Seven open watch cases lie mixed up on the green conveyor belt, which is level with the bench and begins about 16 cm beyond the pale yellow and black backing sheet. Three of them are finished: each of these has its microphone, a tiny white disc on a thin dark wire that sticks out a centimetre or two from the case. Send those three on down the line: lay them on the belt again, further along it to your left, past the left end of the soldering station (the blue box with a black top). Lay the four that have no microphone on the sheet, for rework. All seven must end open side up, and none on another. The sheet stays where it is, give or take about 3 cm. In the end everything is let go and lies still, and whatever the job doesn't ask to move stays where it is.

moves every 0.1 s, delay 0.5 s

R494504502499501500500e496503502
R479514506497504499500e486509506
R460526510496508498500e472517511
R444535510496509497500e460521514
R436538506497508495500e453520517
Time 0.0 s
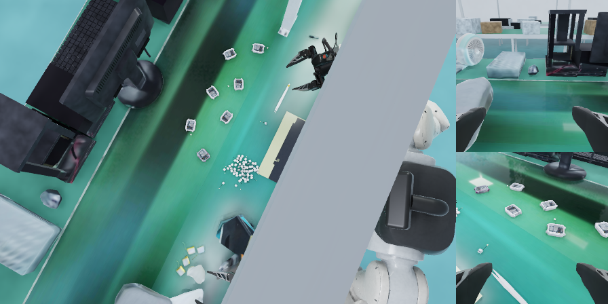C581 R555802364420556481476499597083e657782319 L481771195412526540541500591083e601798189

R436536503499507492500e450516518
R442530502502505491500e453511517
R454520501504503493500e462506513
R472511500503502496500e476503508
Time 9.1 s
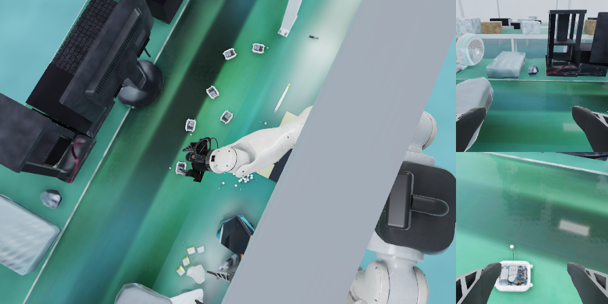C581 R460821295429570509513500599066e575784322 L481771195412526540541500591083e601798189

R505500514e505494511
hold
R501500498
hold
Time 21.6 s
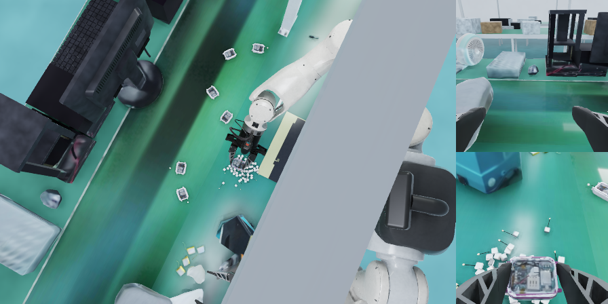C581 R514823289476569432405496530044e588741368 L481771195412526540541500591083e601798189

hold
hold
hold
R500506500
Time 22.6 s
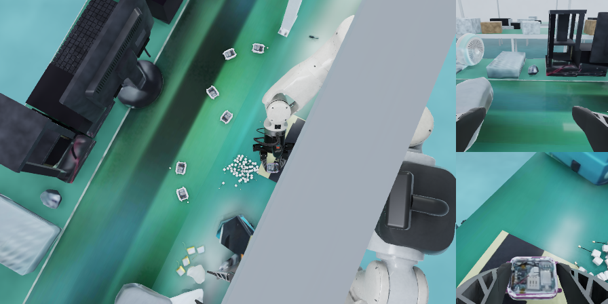C581 R540828287503569428400500496044e592738370 L481771195412526540541500591083e601798189

R500502500500500500511
hold
hold
hold
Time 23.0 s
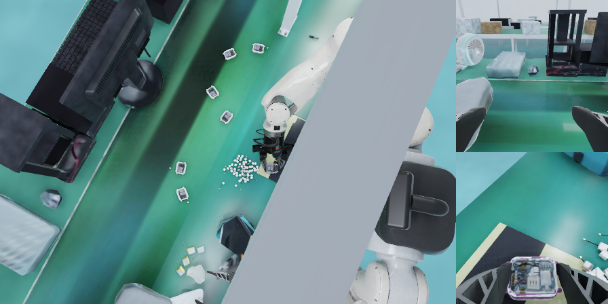C581 R541832287503569428400500496044e590740370 L481771195412526540541500591083e601798189

hold
R500492503
R500482505
R492469514
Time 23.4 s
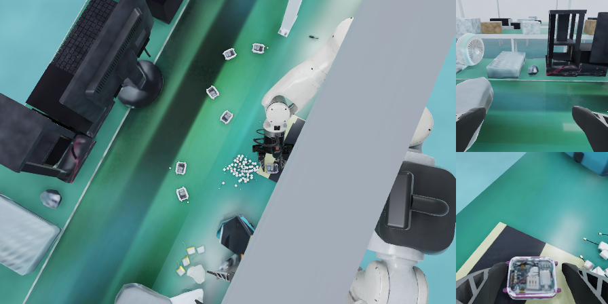C581 R541832287503569428400500496055e591740370 L481771195412526540541500591083e601798189

R485461522
R487474516
R493492505
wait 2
R490502509501504499500e499500500
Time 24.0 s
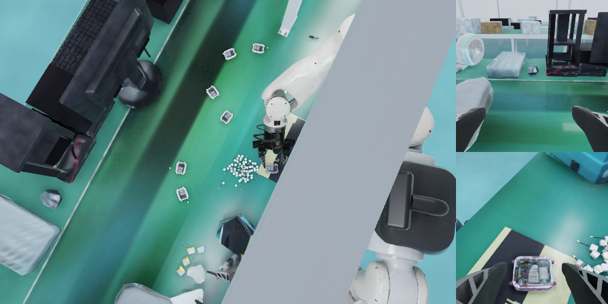C581 R540823291504569428400501495055e594737371 L481771195412526540541500591083e601798189

R467508532503515498500e498500499
R442514561505528498500e496499499
R430516586507536498500e495499499
R434513598507537498500e494500499
R448507591506532500500e495500499
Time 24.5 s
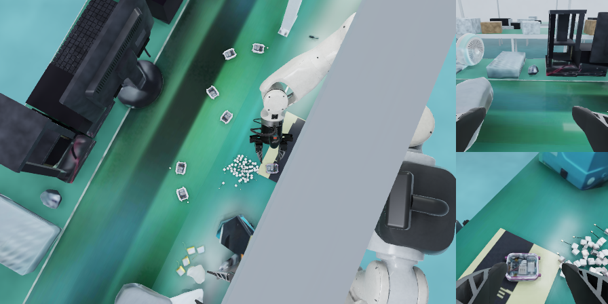C581 R537819294502569428400500497055e595735372 L481771195412526540541500591083e601798189

R469503562504521500500e497500499
R488501526502508500500e498500499
R497500505
hold
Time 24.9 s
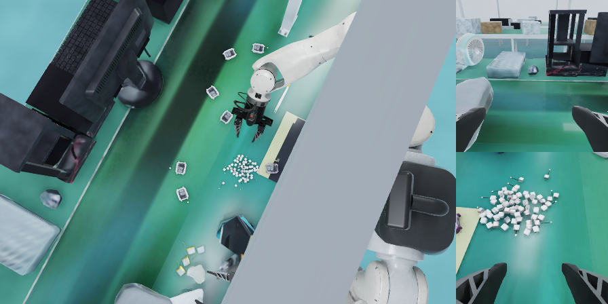C581 R513825320476574437408503538055e594735371 L481771195412526540541500591083e601798189

hold
hold
R497504497
R495508494500499500500
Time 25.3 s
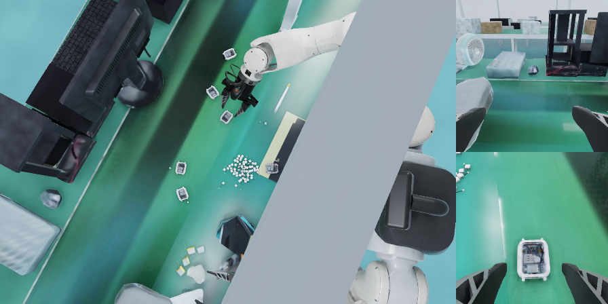C581 R501826340462577448420500560056e592735371 L481771195412526540541500591083e601798189

R495512492
R495513494500499500500
R495513493500498500500
R498508496
R499505497500500499490
R499505498500500500490
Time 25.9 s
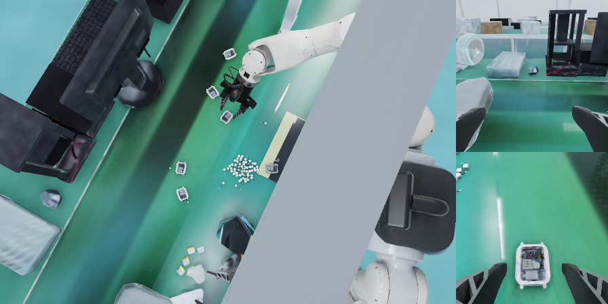C581 R500828339462577448419500559056e590736370 L481771195412526540541500591083e601798189

R499504498500500500460
R501503500500500499460
R501501500499500499466
R501501500499500500466
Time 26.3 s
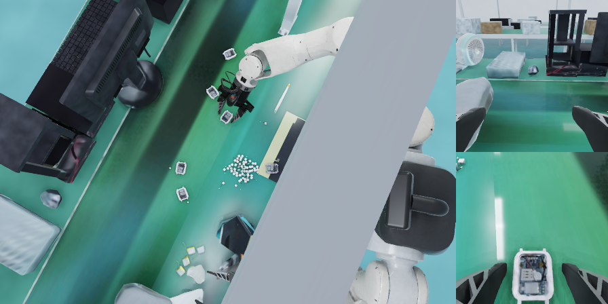C581 R498832336463577448418500557054e587738368 L481771195412526540541500591083e601798189

R500501500500500500466
R503491500
R505482499
R514466497
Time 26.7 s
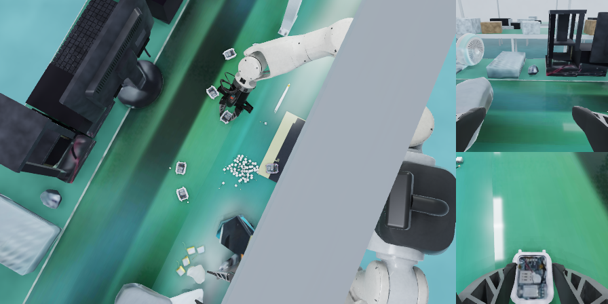C581 R498833336463577448418500557034e586738368 L481771195412526540541500591083e601798189

R523455495
R514469496
R503489496
R501499498
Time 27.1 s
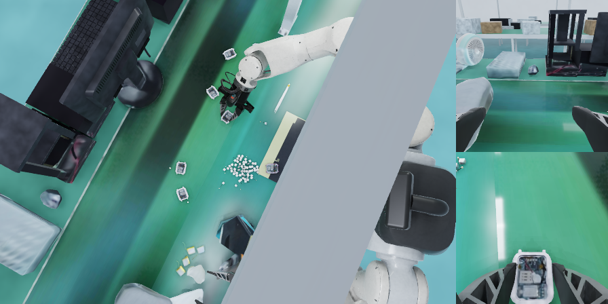C581 R499831336464577448418500557034e588737369 L481771195412526540541500591083e601798189

hold
hold
R507500501501498500490e505499501
R525503501502492500490e514495503
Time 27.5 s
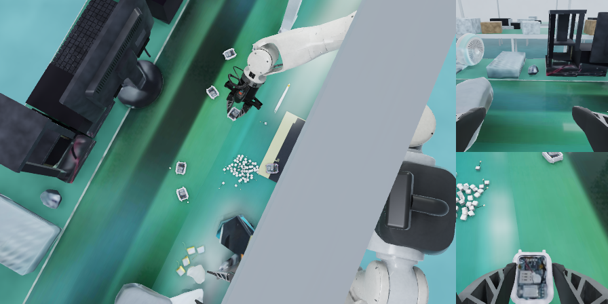C581 R504819335463577447418500557034e597732373 L481771195412526540541500591083e601798189

R549507500503483501490e524493504
R570511498503477500490e534493504
R584513492501474498490e539495503
R588513484498473498490e539499500
R582511479496474498490e536503498
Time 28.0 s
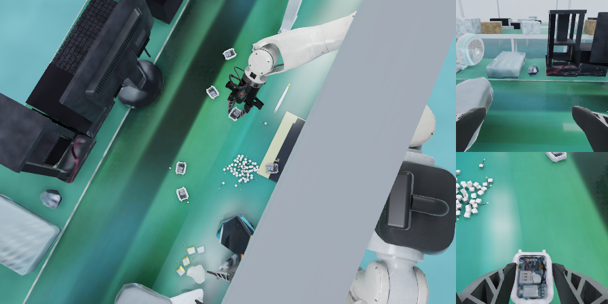C581 R507819335465577447416499554034e600732373 L481771195412526540541500591083e601798189

R567509480496479498490e528504497
R541504486497487499490e518504498
R515500493499495500490e509503499
R501499498
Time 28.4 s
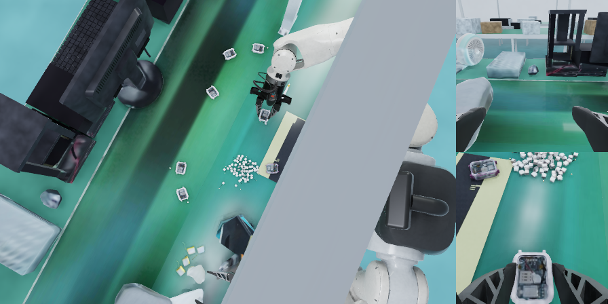C581 R538824334485579441402498522034e612730375 L481771195412526540541500591083e601798189

hold
hold
hold
hold
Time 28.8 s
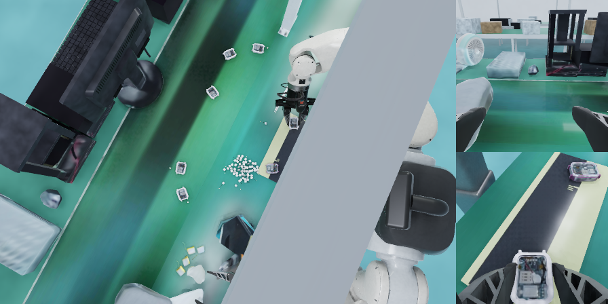C581 R561827328503577436400500496034e622731374 L481771195412526540541500591083e601798189

R499505499
R498511498
R499514498
R501511499
R502508500
R501505501499500499514
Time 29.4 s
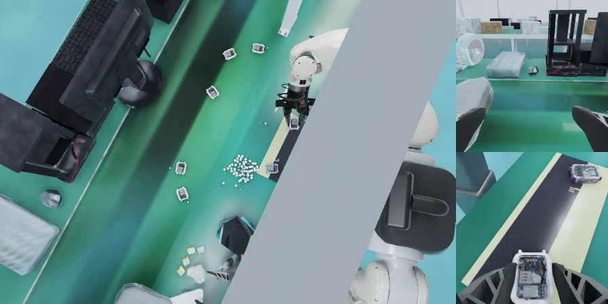C581 R561827328502577436400500496034e622731374 L481771195412526540541500591083e601798189

R501502501499500499513
R501501501500500500510
hold
hold
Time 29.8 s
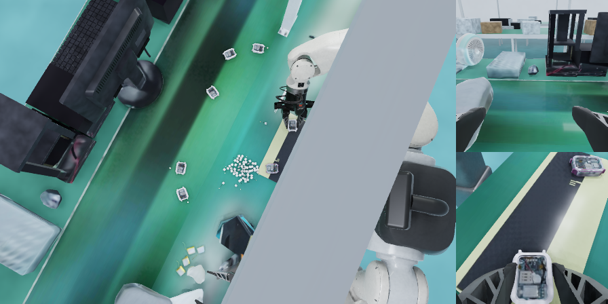C581 R560831327502577436400499496034e618730374 L481771195412526540541500591083e601798189

hold
R500491501
R500482503
R493470515500501500510
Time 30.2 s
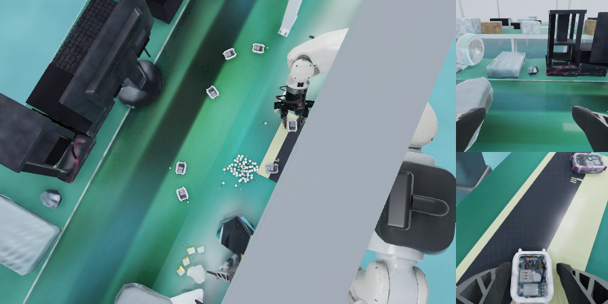C581 R560832328503577436400500496045e618730375 L481771195412526540541500591083e601798189

R489461525500501501510
R489475519501501502506
R494493507
hold
hold
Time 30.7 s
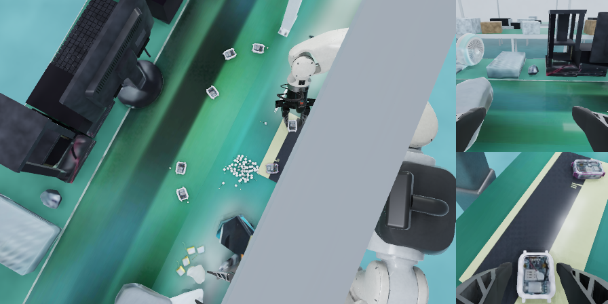C581 R561827329504576436400501495048e621731374 L481771195412526540541500591083e601798189

R494500503500503500500e497499501
R480500510500509499500e489497502
R461501519499516499500e477495503
R443503528499523500500e468495503
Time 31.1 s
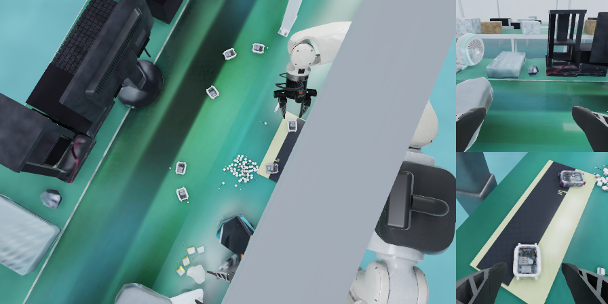C581 R559819334503577436400500496055e625731374 L481771195412526540541500591083e601798189

R430506535500528500500e461498502
R421507539500530501500e457502500
R418509539499531502500e455508496
R421512537498531503500e457513493
R431514533497529502500e462516491
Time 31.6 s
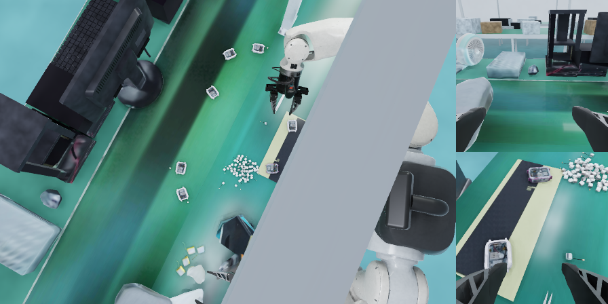C581 R546819339491575435401500514055e619730374 L481771195412526540541500591083e601798189

R445514528497525501500e468517490
R461513521498519501500e477515491
R478510512498512500500e487510494
R492505504499505499500e494505497
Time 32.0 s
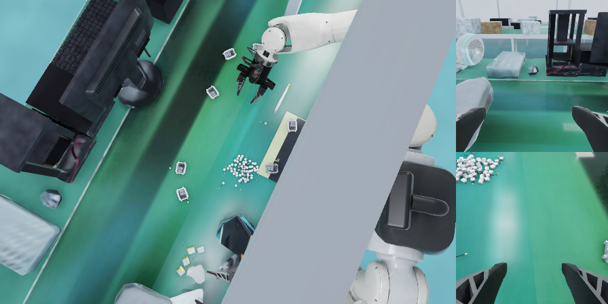C581 R512821354460573444417498556055e602731373 L481771195412526540541500591083e601798189

R498502501
hold
hold
hold
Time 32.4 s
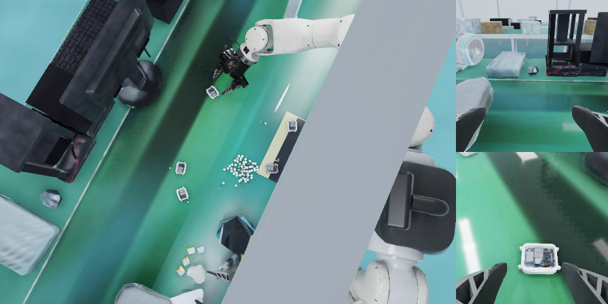C581 R490826363442570457440500580055e590737370 L481771195412526540541500591083e601798189

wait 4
R497504497500499500511
R493508495500499500511
R492510493500499501506
R492510494
R492510495500499500500
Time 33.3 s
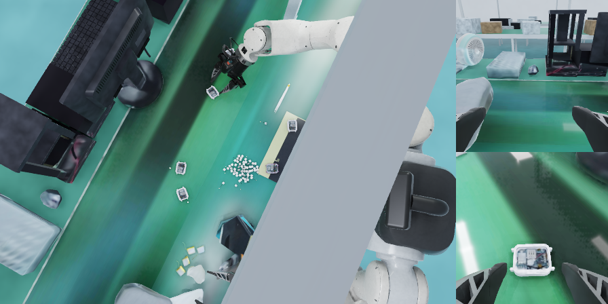C581 R489827364442570458442500582055e588738369 L481771195412526540541500591083e601798189

R495506497
R497504498500499500489
R497503498500500500489
R498502497499500500460
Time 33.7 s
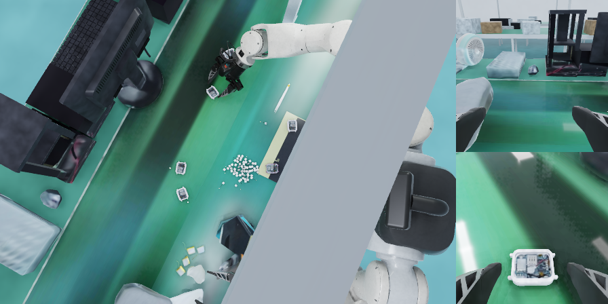C581 R487830362442570458441500581065e585740367 L481771195412526540541500591083e601798189

R500500499499500500460
R500500500500500500460
R500499499500500500460
R500499499500500500460
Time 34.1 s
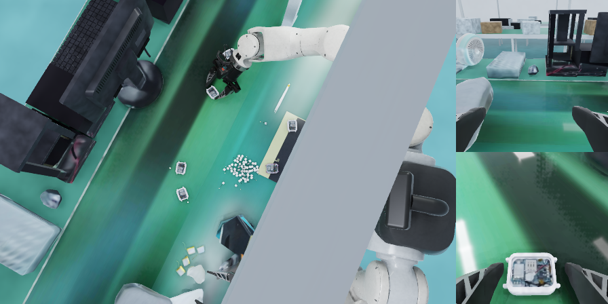C581 R484833361442570458441500581059e582742366 L481771195412526540541500591083e601798189

R502490498
R503480497
R509464490
R516455481
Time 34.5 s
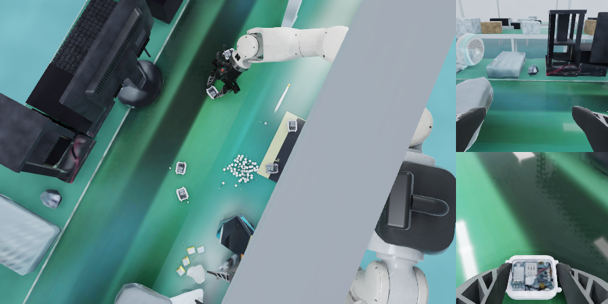C581 R484833360442570458441500581044e582743365 L481771195412526540541500591083e601798189

R510469484
R501488491
R500498498
hold
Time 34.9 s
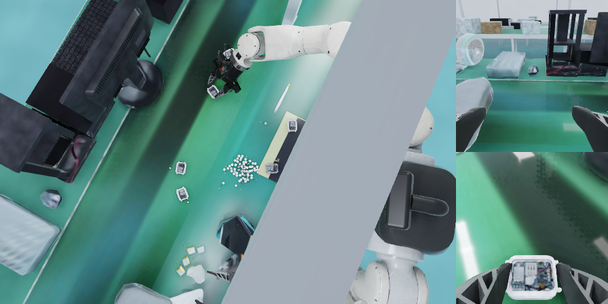C581 R486828359443570458441500581044e585740367 L481771195412526540541500591083e601798189

hold
R505501493500496500490e502500500
R517507473501488500490e504500501
R535514447501478499490e507499502
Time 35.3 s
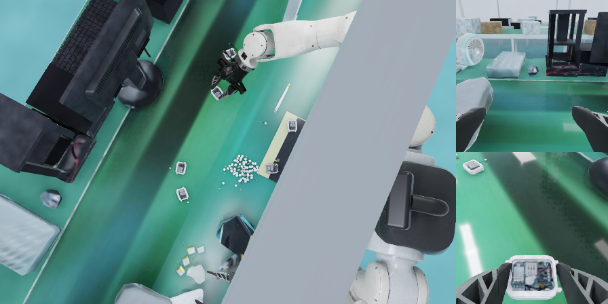C581 R489819355442570457441500581044e593734371 L481771195412526540541500591083e601798189

R555519427501469497490e509499502
R569517418500464498490e511499503
R580512417498462499490e513499503
R586507424497463499490e513499503
R580501437497467500490e511499502
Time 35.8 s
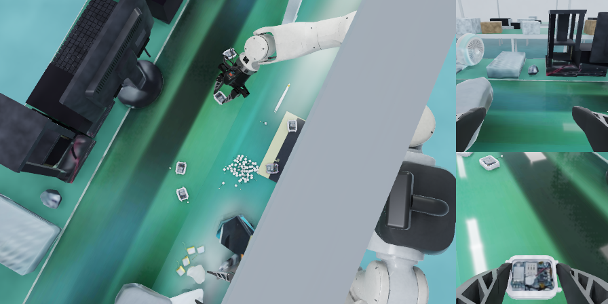C581 R494821348448571452431499573044e594734372 L481771195412526540541500591083e601798189

R565497453497474500490e508499502
R539496472497484500490e505500501
R516497489498494500490e502500500
R504499498
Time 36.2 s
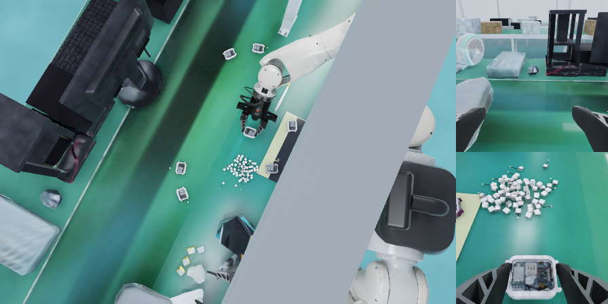C581 R524827316480572433404500528044e598734373 L481771195412526540541500591083e601798189

hold
hold
hold
R500505499
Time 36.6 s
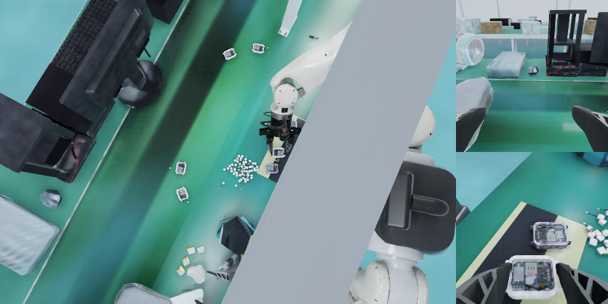C581 R547827301503570428400500497044e601734373 L481771195412526540541500591083e601798189

R500512500
R502515500
R502512500
R502508500
R501504501500499500514
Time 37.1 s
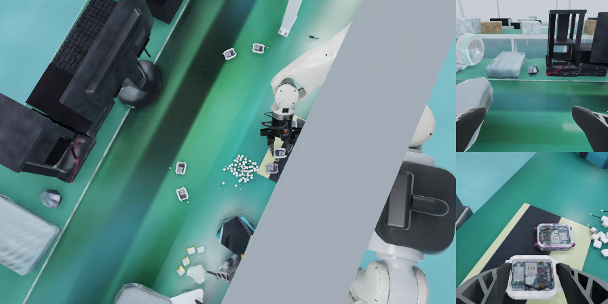C581 R547827300503569428400500496044e601734373 L481771195412526540541500591083e601798189

R501502500500499500513
R501501500500500499511
R502501500
R502502500
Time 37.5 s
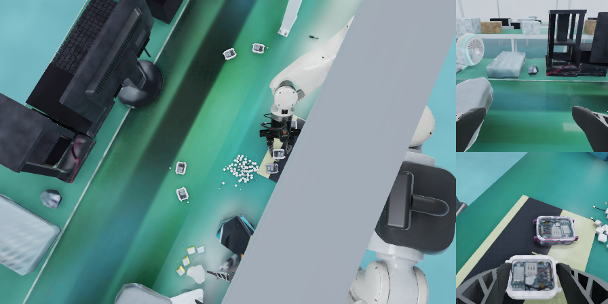C581 R547831300503569428400500496044e599735373 L481771195412526540541500591083e601798189

R502502500
hold
R501492503
R501483505
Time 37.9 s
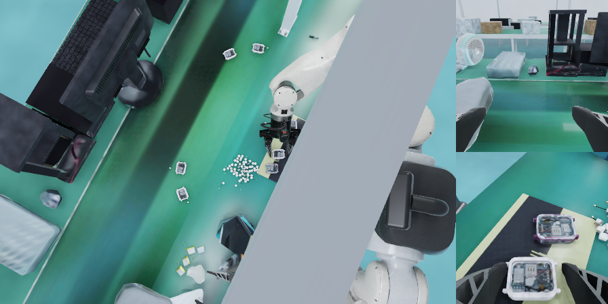C581 R547832300503569428400500496055e599735373 L481771195412526540541500591083e601798189

R497469516500500501507
R495461526500500501507
R494475518
R496492504
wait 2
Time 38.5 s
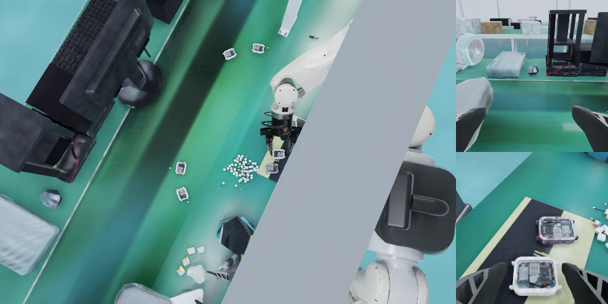C581 R548827302504569428400501496057e601734373 L481771195412526540541500591083e601798189

hold
R498498500500501500500e501500500
R491496500498506501500e503500500
R482494500495512502500e505500500
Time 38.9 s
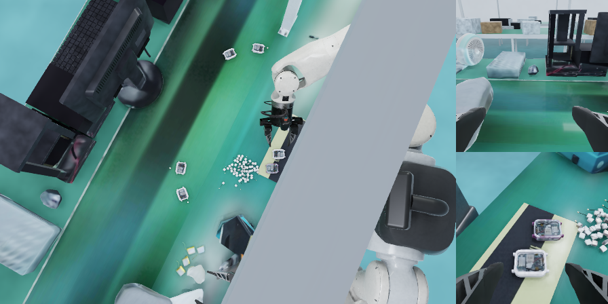C581 R546819308503569428400500496062e607731374 L481771195412526540541500591083e601798189

R474493503494518503500e507500500
R465492509493524503500e510499500
R460491517493529503500e511499500
R457492529493533503500e513499500
R457492541493535503500e514499500
R460495555494538502500e515499500
